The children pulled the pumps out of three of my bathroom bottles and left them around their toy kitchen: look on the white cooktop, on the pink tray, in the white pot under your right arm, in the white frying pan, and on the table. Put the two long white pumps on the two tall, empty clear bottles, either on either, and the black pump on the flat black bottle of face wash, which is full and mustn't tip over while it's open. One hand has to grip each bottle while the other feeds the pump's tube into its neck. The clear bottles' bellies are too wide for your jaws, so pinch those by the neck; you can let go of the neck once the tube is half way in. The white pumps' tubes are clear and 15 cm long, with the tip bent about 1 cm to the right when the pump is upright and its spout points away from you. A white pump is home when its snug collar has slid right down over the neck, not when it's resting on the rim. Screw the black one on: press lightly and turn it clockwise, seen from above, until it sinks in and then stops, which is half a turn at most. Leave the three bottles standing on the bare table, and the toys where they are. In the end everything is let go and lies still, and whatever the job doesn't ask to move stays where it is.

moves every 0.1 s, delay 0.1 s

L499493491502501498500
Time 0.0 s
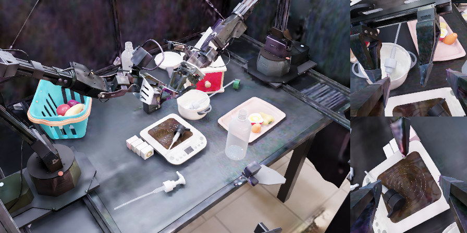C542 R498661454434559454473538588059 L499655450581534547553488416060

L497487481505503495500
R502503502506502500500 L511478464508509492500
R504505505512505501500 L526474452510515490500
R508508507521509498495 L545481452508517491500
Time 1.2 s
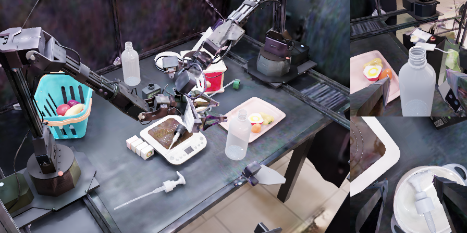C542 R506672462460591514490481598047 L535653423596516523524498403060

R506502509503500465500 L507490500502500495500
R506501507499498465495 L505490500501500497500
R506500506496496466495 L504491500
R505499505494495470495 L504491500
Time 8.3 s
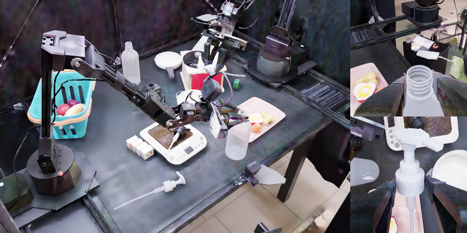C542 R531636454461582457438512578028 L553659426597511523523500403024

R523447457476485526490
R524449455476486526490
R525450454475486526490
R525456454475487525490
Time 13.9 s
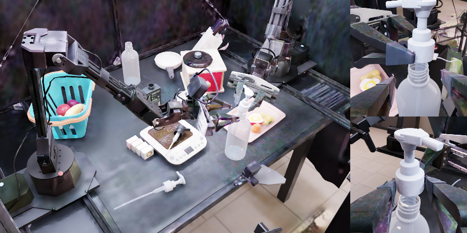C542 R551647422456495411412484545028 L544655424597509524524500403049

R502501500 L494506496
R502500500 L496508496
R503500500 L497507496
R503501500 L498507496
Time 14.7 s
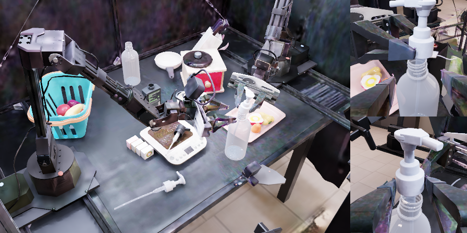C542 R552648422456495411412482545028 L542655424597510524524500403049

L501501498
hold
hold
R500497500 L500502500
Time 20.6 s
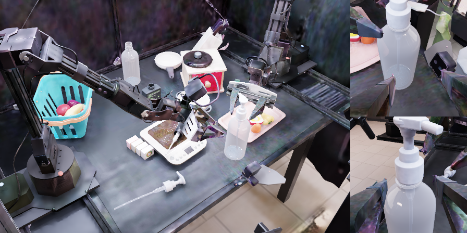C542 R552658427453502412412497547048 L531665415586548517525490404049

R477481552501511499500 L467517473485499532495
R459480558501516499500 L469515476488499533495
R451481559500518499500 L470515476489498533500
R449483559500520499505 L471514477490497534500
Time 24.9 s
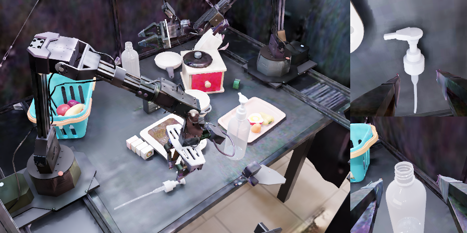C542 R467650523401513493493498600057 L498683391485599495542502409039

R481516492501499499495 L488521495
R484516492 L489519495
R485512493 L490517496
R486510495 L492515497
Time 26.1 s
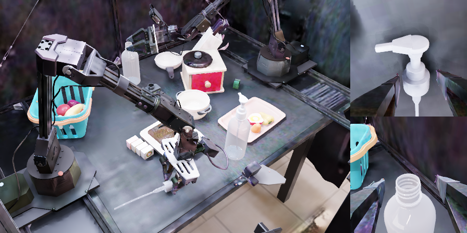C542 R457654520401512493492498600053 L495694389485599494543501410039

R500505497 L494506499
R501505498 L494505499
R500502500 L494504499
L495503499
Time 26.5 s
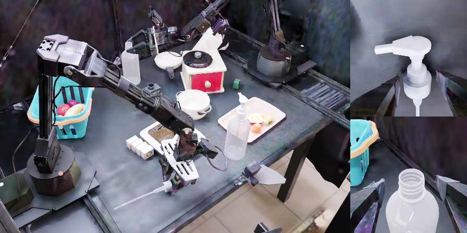C542 R457655519401514492492497600053 L494696389484599494543502410039

L496502499
L498501500
hold
hold
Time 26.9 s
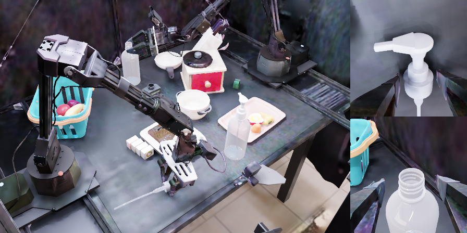C542 R457655519401514492492497600053 L493696389483598494542502409039

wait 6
R500500500500500500460 L500500500500500500461
R500500500500500500460 L500500500500500500461
R500500500500500500461 L500500500500500500472
R500500500500500500479 L500500500500500500472
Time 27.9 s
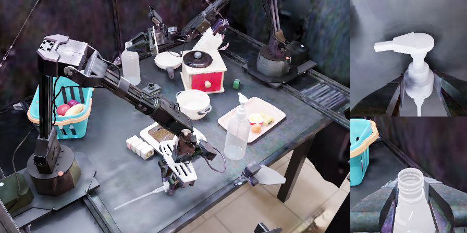C542 R457655519401514492492497600021 L493696389483598494542502409029

R500500500500500500479 L500500500500500500472
R500500500500500500479
L501493502500501495490
L499487504500502490490
L494468516501499479490
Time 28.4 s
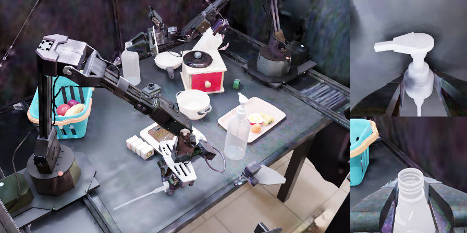C542 R457655519401514492492497600021 L493696389485599494542501409029

L492452529502496470490
L487444542505491465490
L483445549507488465490
L481447551509485466490
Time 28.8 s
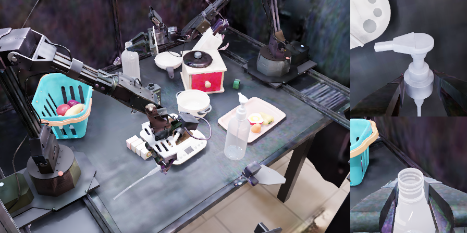C542 R457655519401514492492497600021 L490684397514599496544491411029

L479450553510484468490
L478451554513482471490
L478451557514480472490
L477451559516479475490
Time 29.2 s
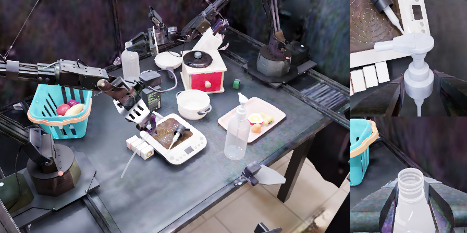C542 R457655519401514492492497600021 L484666415550585514555481419029

L476451562517478478490
L475452563518478482490
L475452564517478485490
L475453565517478489490
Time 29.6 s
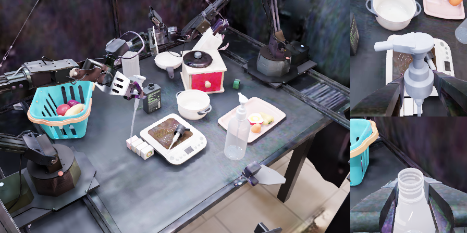C542 R457655519401514492492497600021 L475647438564560547570478432029

L476449567517479490490
L477448568516481493490
L476450570515481495490
L477451572515482496490
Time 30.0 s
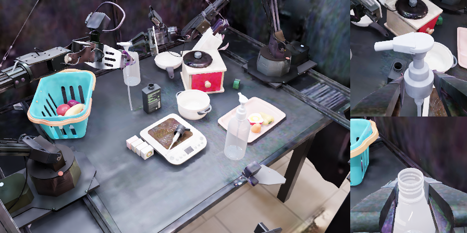C542 R457655519401514492491497600021 L466632460555543572583481448029

L478452572515484497490
L479454574516486499490
L479457576516487500490
L482461578516489501490
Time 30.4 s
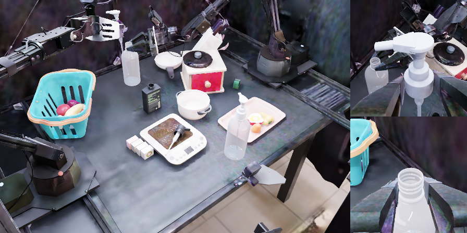C542 R457655519401514492491497600021 L459618485541528587591487461029

L485464578516490502490
L494478568515493502490
L502490557513496503490
L507497538510499503490
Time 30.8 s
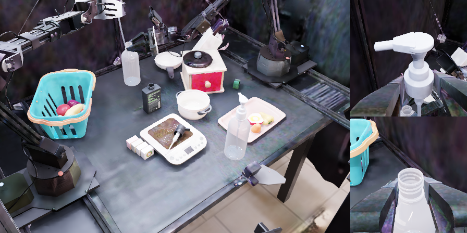C542 R457655519401514492491497600021 L456610509531514594595495469029

L508498525507501503490
L505496513505500501490
L501494508504500501490
L500491505
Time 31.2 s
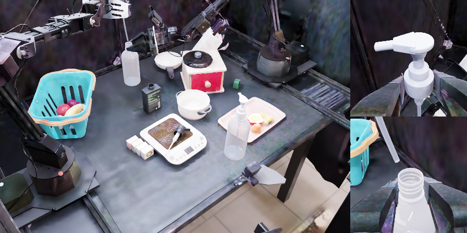C542 R457655519401514492491497600021 L458612517531510595595501469029

L500492503
L500493503
L500491503
L500493503
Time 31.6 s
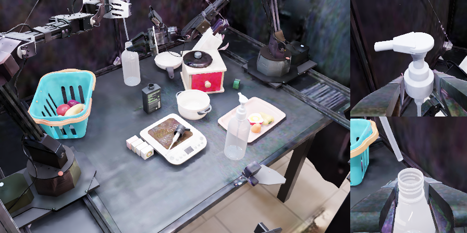C542 R457655519401514492491497600021 L458611517531509595595501469029

L499497503
L499498501
hold
hold
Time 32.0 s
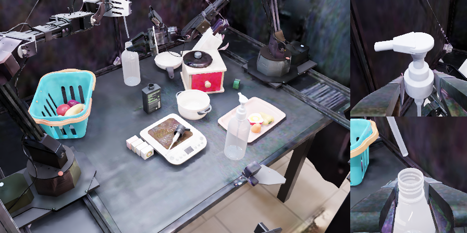C542 R457655519401514492491497600021 L458610518531508595595501469029

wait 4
L500504500
L501507501
L501512501
L501516500
L501519500
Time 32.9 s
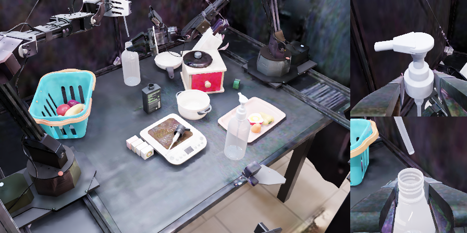C542 R457655519401514492491497600021 L458610518531506595595501469029

L501521499
L501521499
L501522499
L500524501497500500490
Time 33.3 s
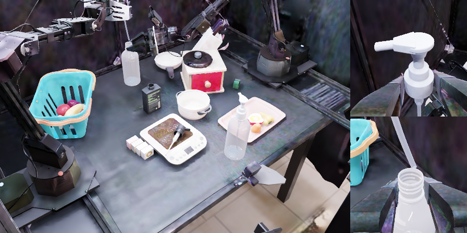C542 R457655519401514492491497600021 L458614519530506595595501469029

L500528503496500501490
L500532506496500501490
L501535507496500501490
L501538507496500502490
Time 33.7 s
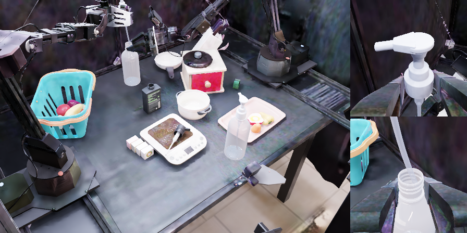C542 R457655519401514492491497600021 L458621521530508595595500470029

L501539507496500502490
L501540505495500501490
L501539505495500501490
R500500500500500500518 L500536503495500499490
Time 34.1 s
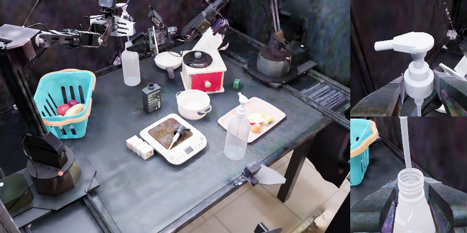C542 R457655520401514492492497600021 L459632524530511595595500470029

R500500500500500500518 L499533501496500498490
R500500500500500500526 L499528499496501496490
R500500500499500500513 L498526499496501495490
R509498501500500500507 L498525498497500495490
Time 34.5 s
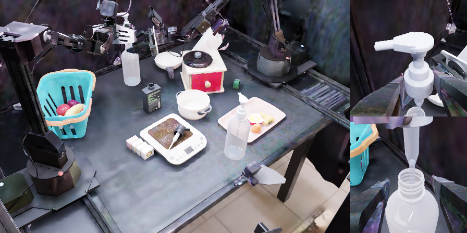C542 R457655519401514492491497600045 L459640526531513594595495469029

R516497502 L498523498497500496490
R517496502 L500518497497500497490
R517494502 L498515497497500498490
R516493503 L499513497
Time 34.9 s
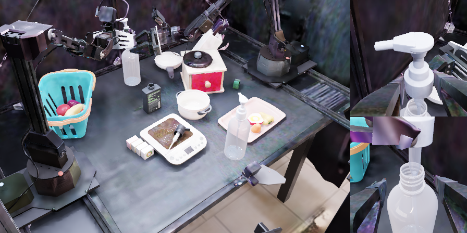C542 R460655520401514492491497600049 L459645526532513594595489470029

R515495503 L499513497
R514496503 L499512496498500499490
R513497502 L498511496
R512497502 L498511496
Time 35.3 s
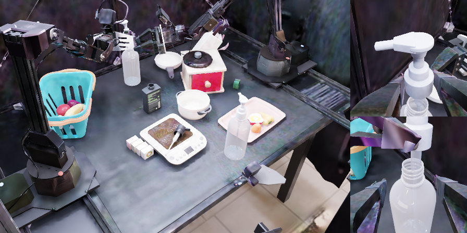C542 R464654520401514492491497600049 L459647527532513594594487470029

R512497503 L499511496498501499490
R511498502 L499511496
R508498502 L498509496
R506499501 L499508496
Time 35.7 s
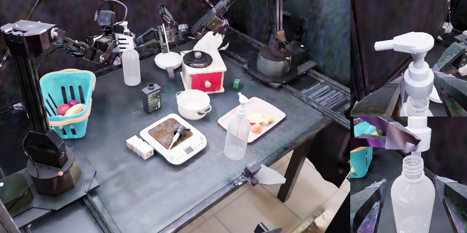C542 R467653520401514492491497600049 L459649527533513594594485469029

R504500502 L499507496
R504499502 L499508496
R504499502 L499507496
R504500502 L500505497
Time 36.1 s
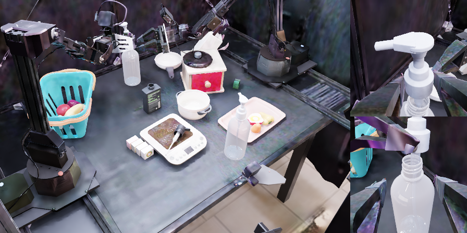C542 R467653520401514492491497600049 L459649526533514593594485469029

R503500502 L499503498
R501499502 L500502498
L500500499
hold
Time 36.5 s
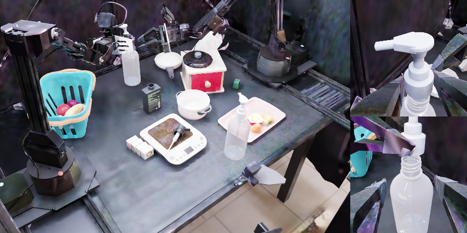C542 R468653521401514492491497600049 L459651526533515593594485469029

hold
L501498500
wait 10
L500502500
L500506500
L499508500
L499510501
L500510500
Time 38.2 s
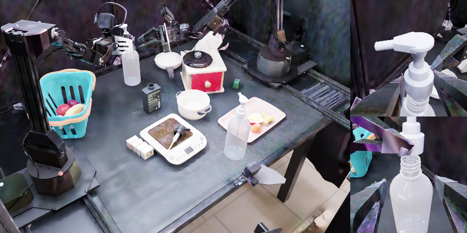C542 R468653521401514492491497600049 L459651526533513593594485469029

L499509500
L499507501
L499508501
L499507501
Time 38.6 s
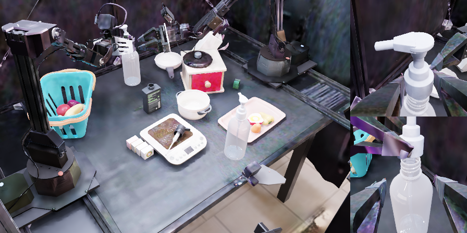C542 R468653521401514492491497600049 L459652525533514593594485469029

L499505500
L499503500
hold
hold
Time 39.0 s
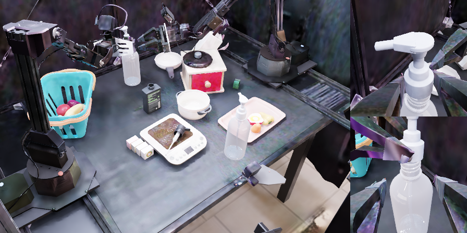C542 R468653521401514492491497600049 L459653526533514593594485469029

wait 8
L502500499
L503500499499501500490
L505500498499502500490
L507499497500503500490
L505499498
L505498499
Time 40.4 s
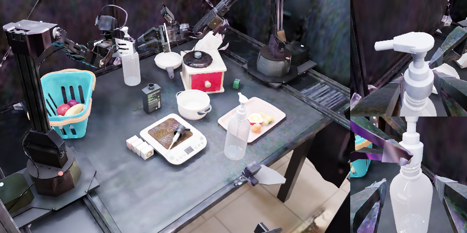C542 R468653521401514492491497600049 L459653525534515593593485468029

L503500499500501500490
L502504499498500500490
L502504500500501504490
L502506500501502507490
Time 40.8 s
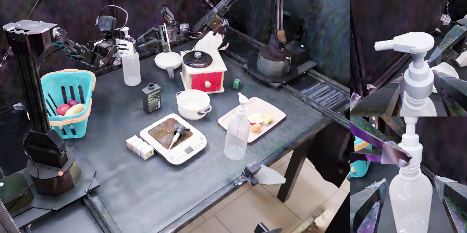C542 R468653521401514492491497600049 L460654525535516592593486467029

L503506500502502509490
L503506499502502510490
L502505500502502508490
L503507499501502506490
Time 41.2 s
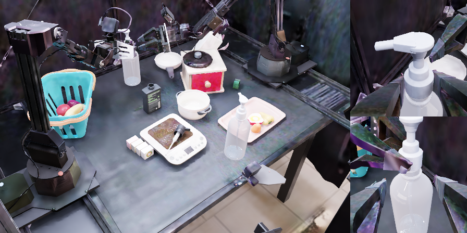C542 R468653521401514492491497600049 L459656525535517592594495466029

L504508499500502504490
L503507499
L503505499
L503505499
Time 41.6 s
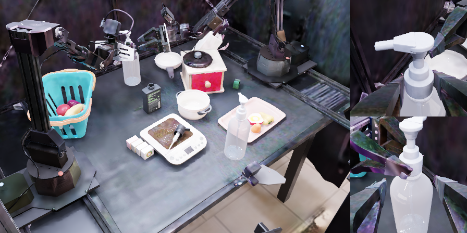C542 R468653521401514492491497600049 L459657525535518592593500464029

L502505499
L502506499
L502505499
L502505499
L502505499
L500500500500500500490
L500500500
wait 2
R505496495493500498500
R510492491487500496500
R519487481476501491500 L500501500500500500505
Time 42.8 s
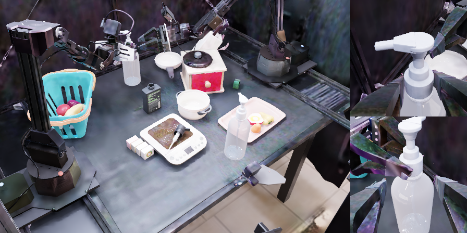C542 R468652521401515492492502600049 L459657526535517592593501464029

R525484471469500487500
R529487463466500484500 L500501500500500500520
R530489461466500483500 L500501500500500500519
R530494457467500481500 L495494482500500500513
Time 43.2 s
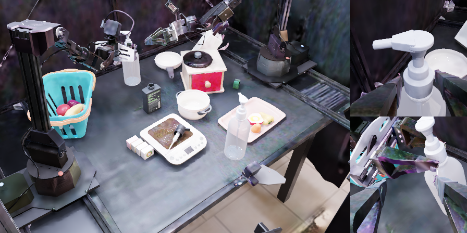C542 R475646514404523487496535593049 L459658525535518592593501464035

R530498455468500480500 L489487464
R529502451469500478496 L497474450502499498500
R528504450470501477500 L505467444502498496500
R526506447472502475500 L517470439501499495500
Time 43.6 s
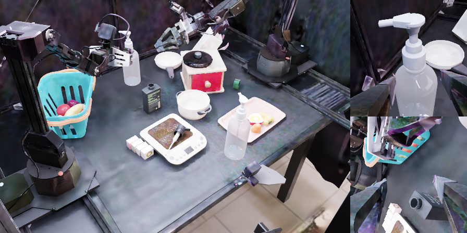C542 R486644498412540474514573567047 L456656513533520592594501466048

R524504445473503474500 L522476436500501494500
R522507445475504473500 L522485436499502494506
R514504462486503482500 L515491458499502495506
R514508462490502482500 L515495459498502495500
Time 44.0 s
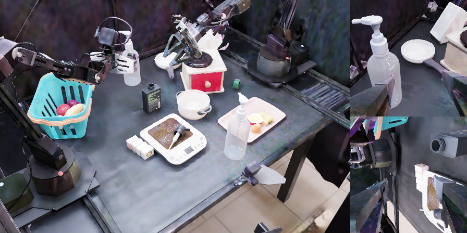C542 R494646482426555462543583536046 L463649492536518591593496464051

R514513455488505477500 L515505453496503496500
R517519446484508470500 L524513442495506497500
R516522443486510467495 L521529446492505501505
R515525444488512467495 L517541453490504505505
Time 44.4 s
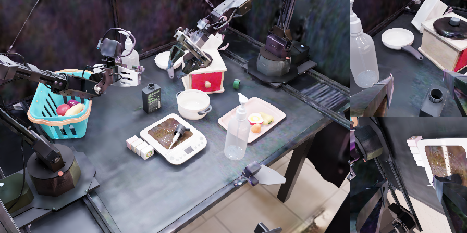C542 R499650468441568457569570516045 L469653475541522589591492460054

R512526446490515467500 L509547469490500509500
R510527448492516467500 L505550480491498512500
R507529451495518468500 L501539491494497511500
R505529454496521469500 L500527495496498508500
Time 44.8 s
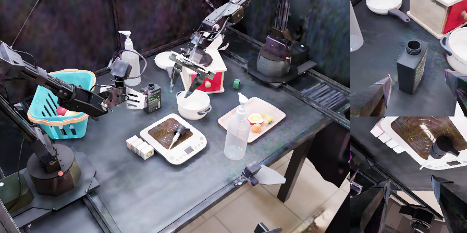C542 R502660451463582457592537490041 L473668464538537585592496460057

R503528460498520473500 L500514498498499505500
R501525465499518477500 L502505500
R500519476500513484500 L503501501
R500512483501508489500 L504499501
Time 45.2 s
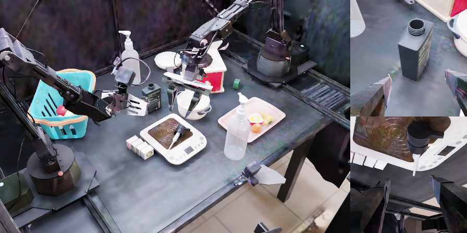C542 R503669439480590462593506465041 L472674463534542584592501462057

R501505490500504494500 L504498501
R502502493 L503498500
R502500494 L504497501
R502500495 L503498501
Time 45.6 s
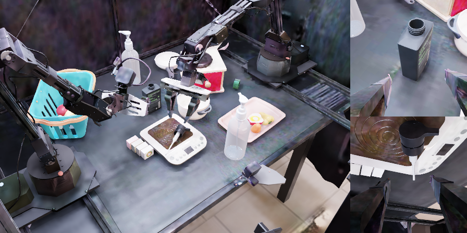C542 R502672437484592463591500460041 L472674463534542584592501462057

R502500495 L502499500
R502500495
R502499496
R501500498
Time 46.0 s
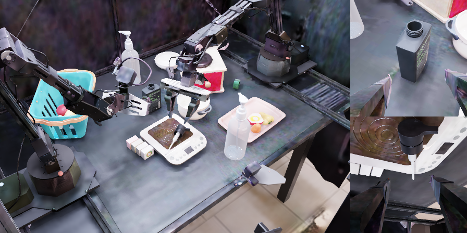C542 R502672437484592463591500459041 L473674463535541584592501462057

hold
hold
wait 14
R500508499501499500500 L501512507500503500500
R500517499 L502523513500506499500
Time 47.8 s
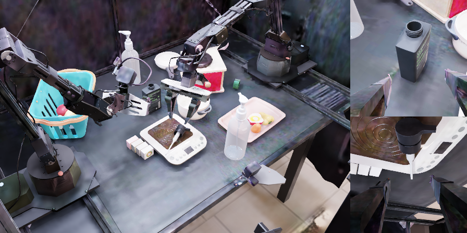C542 R503672436484592463592499460041 L473673463535541584592501461057

R500521499 L499532519501506500500
R501523499501498500500 L498534519501507502500
R504518500 L499522511501506502500
R504519503 L500517512500504501500
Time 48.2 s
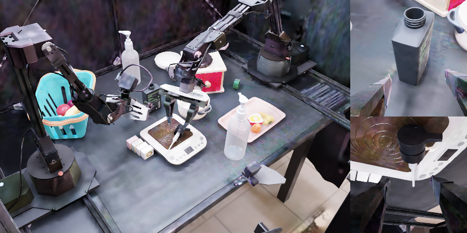C542 R502677435484592463592500460041 L474684468542540581589501454057

R503518504 L503516513500504500500
R503517504 L502512513
R503516504 L502508514
R504516505 L504506513
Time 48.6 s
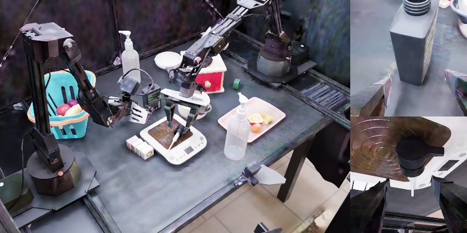C542 R502681435484592463592500461041 L475689472546541579586502449057

R503516506 L504505514
R503512505 L501503511
R502509505 L500501510
R502506504 L501501510
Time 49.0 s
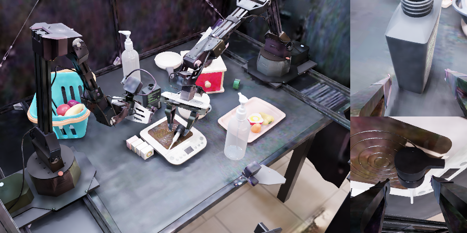C542 R502684436485592463592500461041 L477692474546541579586502449057

R502507504 L501501510
R502506504 L501501510
R501504503 L501501510
R500503502 L500501509
